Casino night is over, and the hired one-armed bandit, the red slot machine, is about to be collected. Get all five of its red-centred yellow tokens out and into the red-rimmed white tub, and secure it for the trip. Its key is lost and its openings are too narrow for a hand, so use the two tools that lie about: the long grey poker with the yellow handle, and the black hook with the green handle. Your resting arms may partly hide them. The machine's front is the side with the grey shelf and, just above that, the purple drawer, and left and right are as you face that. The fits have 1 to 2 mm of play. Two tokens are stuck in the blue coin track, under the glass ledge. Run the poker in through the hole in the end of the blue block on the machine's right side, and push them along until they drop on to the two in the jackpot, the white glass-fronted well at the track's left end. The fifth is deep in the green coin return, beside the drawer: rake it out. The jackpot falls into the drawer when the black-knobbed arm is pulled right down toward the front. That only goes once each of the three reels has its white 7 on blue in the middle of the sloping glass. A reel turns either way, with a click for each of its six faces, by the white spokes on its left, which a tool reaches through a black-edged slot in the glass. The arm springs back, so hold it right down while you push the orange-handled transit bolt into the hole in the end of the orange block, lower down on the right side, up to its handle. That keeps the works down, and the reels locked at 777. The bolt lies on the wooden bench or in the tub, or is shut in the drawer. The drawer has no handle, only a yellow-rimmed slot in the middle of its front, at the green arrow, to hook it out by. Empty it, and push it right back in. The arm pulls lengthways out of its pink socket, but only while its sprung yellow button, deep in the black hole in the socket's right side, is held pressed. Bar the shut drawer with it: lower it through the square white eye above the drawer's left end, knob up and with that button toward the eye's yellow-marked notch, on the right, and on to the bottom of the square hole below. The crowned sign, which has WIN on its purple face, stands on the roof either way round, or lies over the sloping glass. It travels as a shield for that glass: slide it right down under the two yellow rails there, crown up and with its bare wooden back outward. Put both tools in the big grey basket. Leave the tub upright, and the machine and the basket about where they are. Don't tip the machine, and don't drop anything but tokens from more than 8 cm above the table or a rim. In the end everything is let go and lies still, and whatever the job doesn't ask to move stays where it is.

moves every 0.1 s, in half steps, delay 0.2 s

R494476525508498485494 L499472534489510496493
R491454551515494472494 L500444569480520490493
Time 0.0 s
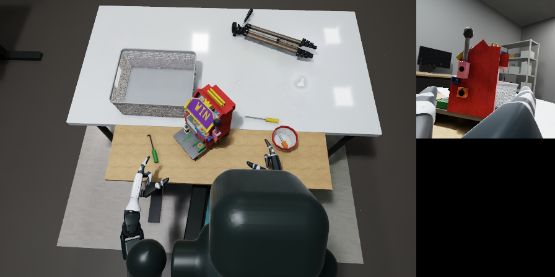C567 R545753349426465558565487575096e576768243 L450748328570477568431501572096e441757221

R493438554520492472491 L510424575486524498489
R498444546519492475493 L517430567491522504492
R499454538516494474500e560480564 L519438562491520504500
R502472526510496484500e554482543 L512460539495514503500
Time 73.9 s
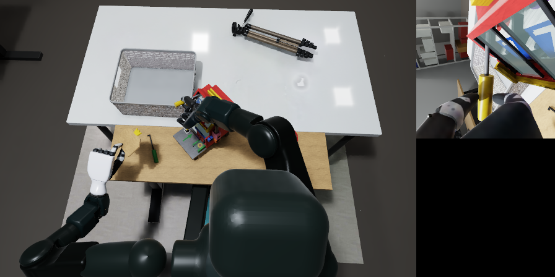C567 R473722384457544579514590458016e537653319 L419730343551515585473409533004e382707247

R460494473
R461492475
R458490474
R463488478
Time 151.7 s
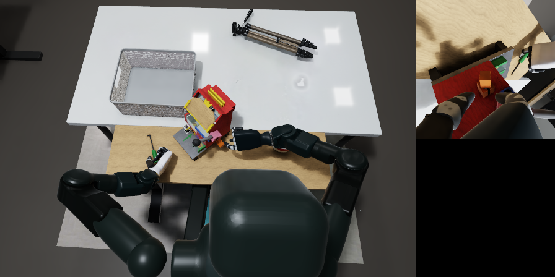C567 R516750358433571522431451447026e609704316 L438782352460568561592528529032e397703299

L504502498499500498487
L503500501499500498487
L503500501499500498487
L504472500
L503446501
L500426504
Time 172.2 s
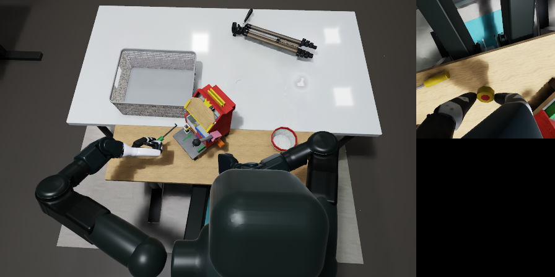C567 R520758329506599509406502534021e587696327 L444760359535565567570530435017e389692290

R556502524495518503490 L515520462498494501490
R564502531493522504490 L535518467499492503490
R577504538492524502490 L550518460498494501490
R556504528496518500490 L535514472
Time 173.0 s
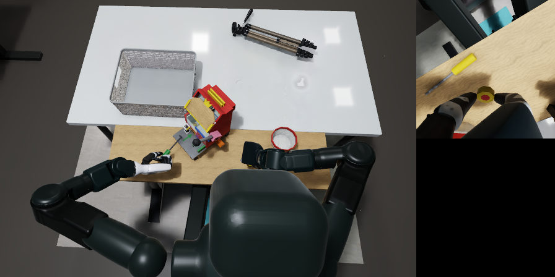C567 R541758338503600498417504555021e609693318 L452766347525567570577530444017e387694285

R551508531496518500490 L527502509e512500525
R553508536495520503490e530508474 L515504513e512496525
R565512546495524503490e532510473 L518502518
R549514527494518501490 L515500513
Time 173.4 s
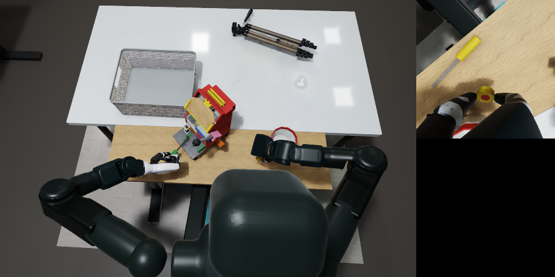C567 R551759344501600494424505565021e615692313 L459768348526568569577528443017e390696290

R548516526494518501490 L508500507
R549512536495520503490
R561514548496524502490
R542510531498516501490
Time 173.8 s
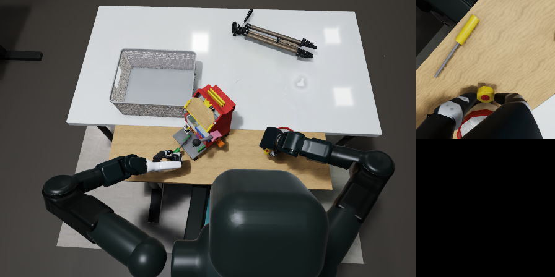C567 R560760351499600490433506574021e619693310 L461767349527567569577529443017e391696292

R541514529496514500490 Le504490509
R546516540495516503490 Le503488510
R557518552496522502490
R537514531498514501490 L501496502
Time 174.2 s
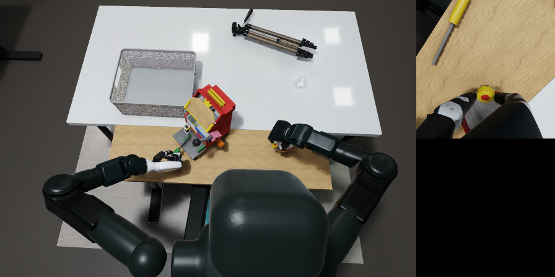C567 R568762357497599489440508580021e621692309 L461768349526567569577528443017e391696293

R530528525497512499490
R533542531496514502490
R527538524496512502490
R509550505
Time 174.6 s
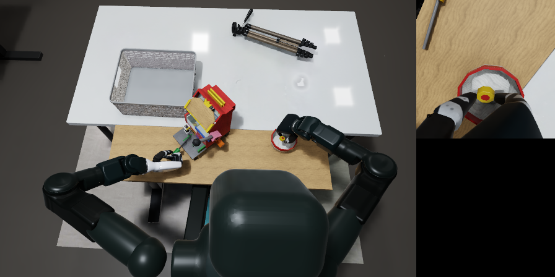C567 R577764365496599488450508586021e621693309 L461768349526567569577529443017e392695294

R496562497
R496550491497498499520
R497530490496498497520
R497512495497498499511
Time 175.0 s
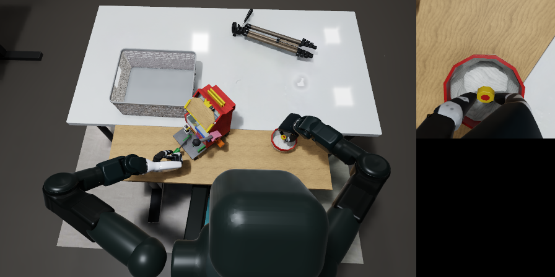C567 R581772369494599488456508589021e619698309 L461768349526567569577529443017e392695294

R498506496500498500505
R499506498
R500506500
R500506500
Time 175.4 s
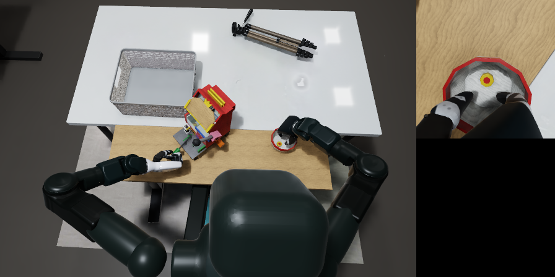C567 R581774368494599487455509589029e618699310 L461768349526567569577528443017e392695294

R499484498
R499466498
R500460500 Le504490507
R504468507 Le504490507
R503474505
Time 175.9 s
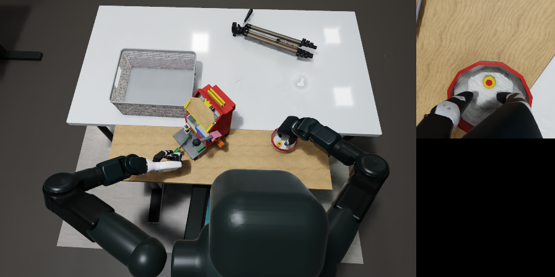C567 R580772367494599486454510588029e619698310 L461768349526567569577528443017e392695294

R502478499
R500478500
R501480502
R501482502
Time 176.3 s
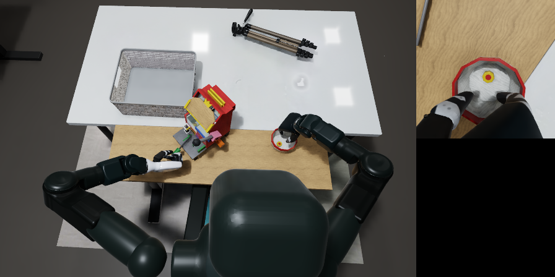C567 R580767368494599486455510589030e619695309 L461768349527567569577528443017e392694295

R500484500
R500484500
R500486500
R500490500
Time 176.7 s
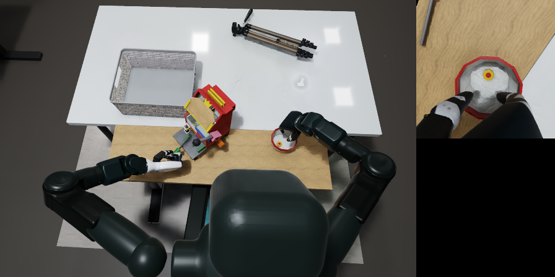C567 R580763368494599486455510589030e620693309 L461768349527567569577528443017e392694294

hold
hold
hold
hold
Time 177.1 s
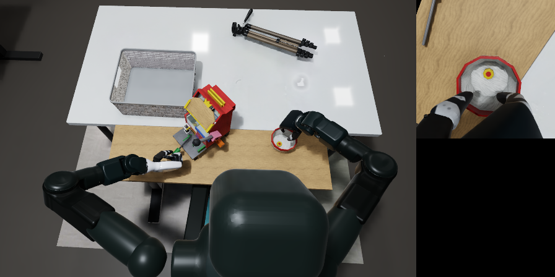C567 R580762368494599487455509589030e620692309 L461768349527567569577528443017e392694294

L504500509
L507500514
L508498512
L510500511
L510502511
L508502507
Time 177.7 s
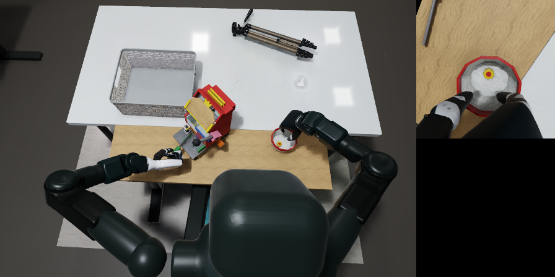C567 R580762368494599487455509589030e620692309 L461768352526567570578529444017e393694296

L511500508
L512500510
L511500508
L506500504
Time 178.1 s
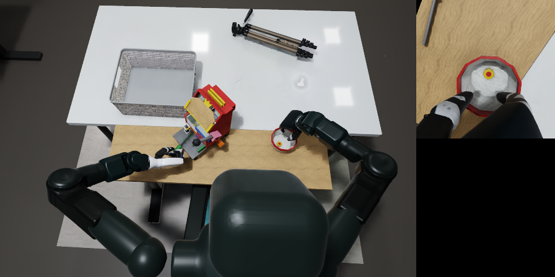C567 R580762368494599487455509589030e620692309 L463768353526567570578529444017e394694297

hold
hold
hold
hold
hold
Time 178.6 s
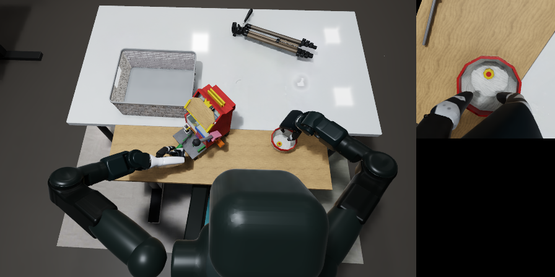C567 R580762368494599487455509589030e620692309 L463768354526567570577529444017e395695298

hold
R485482496506488495500 L504500507499504498490
R469466491515474490500 L508502516499508498490
R456456488521468488500 L509502522499508498490
R455460484521468488500 L510500524500510500490
R449466478521466488500 L499500521502510499490
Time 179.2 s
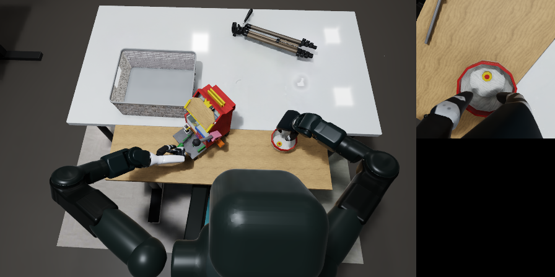C567 R576758367500600492445506583030e620690309 L464768356529567568576527441017e395695299

R443472474520466490500 L491500518502510499490
R436480469518468491500 L483502515501510502490
R432488466517468489500 L483500515503510501490
R448494476511476495500 L490498512503506501490
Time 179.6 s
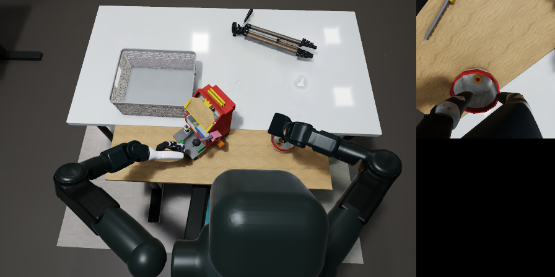C567 R566751363508599508428500569030e620687310 L464768359534568565572526435017e397696301

R444500476509478496500 L489500501
R439502474513476494500 L490500494
R436506469509474496500 L489500492
R431510469507474496500 L484500490
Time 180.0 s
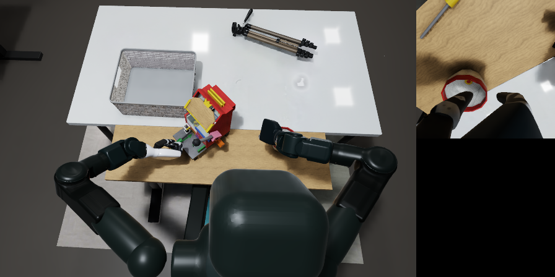C567 R557749358511598518418499557030e617687312 L462767361536567565570527433017e398695302

R430512470509474496500 L481500489
R426514467510474497500 L480502487
R421518465510474497500 L477502485
R421522465509474496500 L474502484
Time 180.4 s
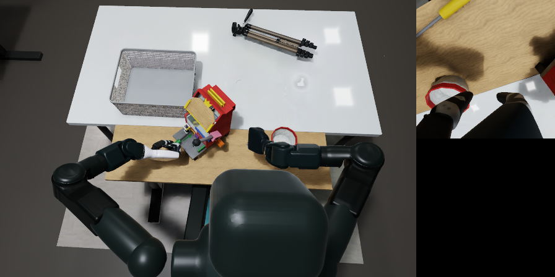C567 R545750353511596527409499543030e611690317 L460767359536567565569527433017e396695300

R418524464507472496500 L473502482
R417524467508472498496 L473502482
R418526469510472497500e431520527 L473502482
R421526470509474496500e430518525 L476502483
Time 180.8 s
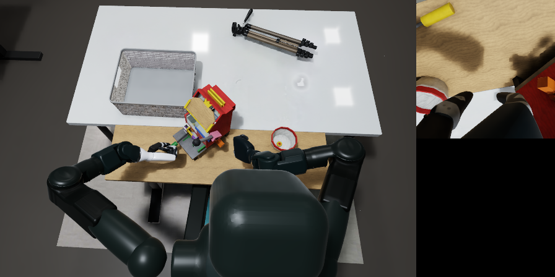C567 R532753349509592537404499527030e601694322 L457767357536567565569527433017e394694298

R418522473512472497500 L475502481e482504473
R413516480514470497500 L474502479e483504470
R429522481509476496500 L475502481
R427518487511474495500 L474502479
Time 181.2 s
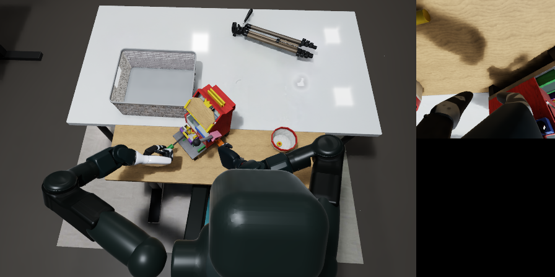C567 R518757345505589546400500510030e589698326 L453767354536567565569527433017e392693294

R420518490515470495500 L473502477
R437512490512476497500 L477502480
R437510493513474494500e440492509 L494502492
R428510502518470491500e433488508 L508502503
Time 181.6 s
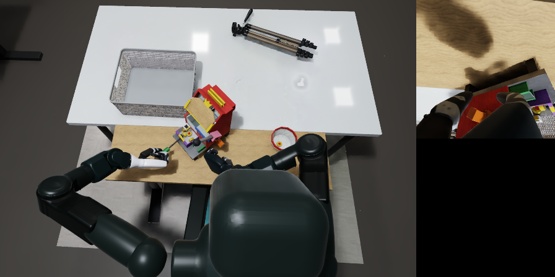C567 R505760343500584554400504494030e578701328 L449767351536567565570527434017e389693290

R419502513524466490500 L512502497500504500490
R419500513524466490500 L514500489
R430500516521466488500 L510500488
R434494521523468487500 L504502494e496510493
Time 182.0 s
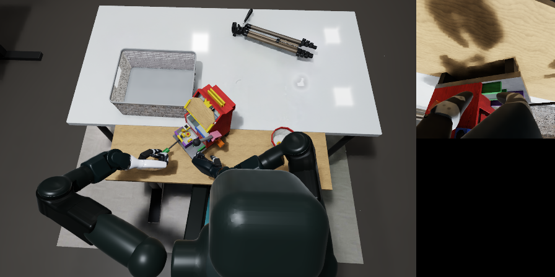C567 R493762345494577564404513476030e568699329 L449768350536567564569527433017e389693290

R459492516516482492500 Le498510492
R465492515513482494500e461464501
R466494517514478491500e460458500 L498504496
R463482525518480491500
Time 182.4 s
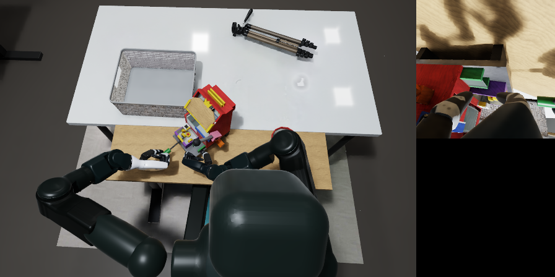C567 R484762348488570571411523462030e559696330 L450767349537567564569527433017e389694289

R471482514512488497500
R479492508509490496500
R482498509508488494500
R482496509506488495500e474476497
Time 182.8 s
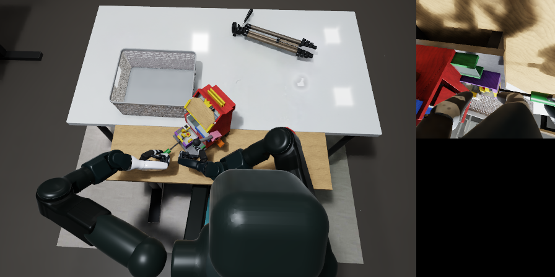C567 R479760352484564575416531455030e554690330 L450768349537567564569527433017e389694289

R485494510507490496500e474474497
R480490510507490496500
R479492508507490496500
R484494508507490496500
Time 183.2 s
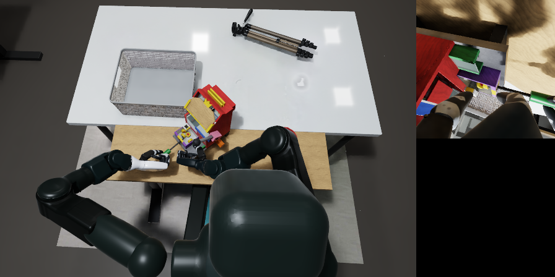C567 R477760354481562576420536452030e551687329 L450768349537567564569527432017e389694289

R490498503505494497500
R494500501
R495502498
hold
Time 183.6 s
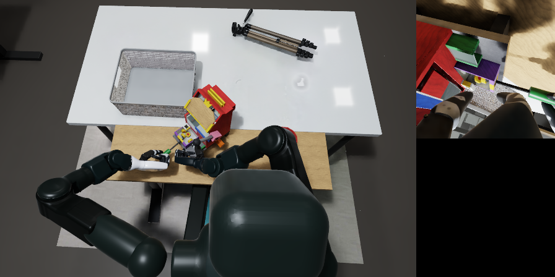C567 R475759355479560577423538450030e549685329 L450768349537567564569527432017e389694289

hold
hold
hold
hold
hold
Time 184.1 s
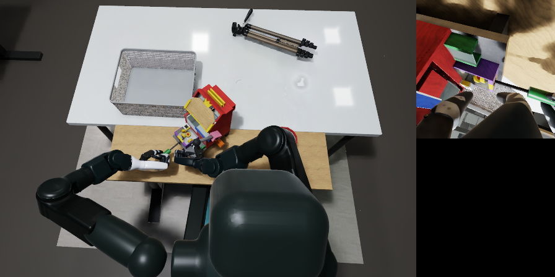C567 R474759355479559578423539449030e548685329 L450768349537567564569527432017e389694289

hold
L495500494
L489500486
L483500484
L481500485
L483500488
L484500490
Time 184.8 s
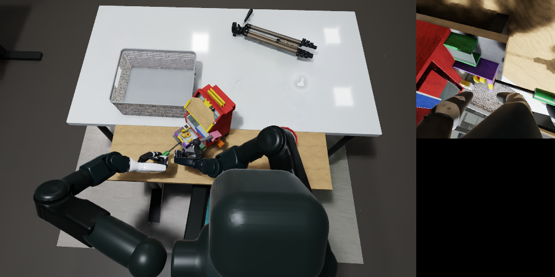C567 R474759355479559578423539449030e548686329 L448768347537567564568527432017e388693287

L486498489
L484500490
L487500491
L493500495
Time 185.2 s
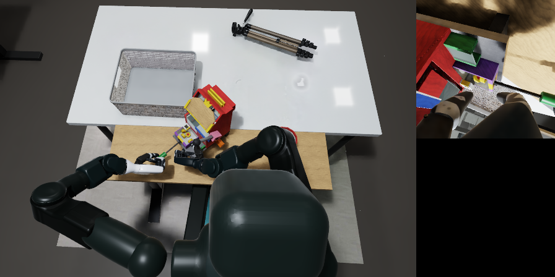C567 R474759355479559578423539449030e548686329 L446767345537567564569527432017e387692285

L496500497e498508492
Le499508494
hold
hold
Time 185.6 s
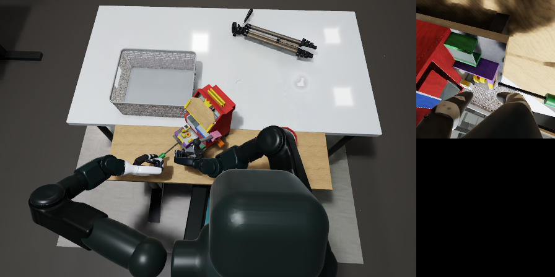C567 R474759355479559578423539449030e548686329 L445767344537567564568527432017e386692284

hold
hold
L487494500496488491490
L474486502492476484490
R486508516500502500500 L466482503489468481490
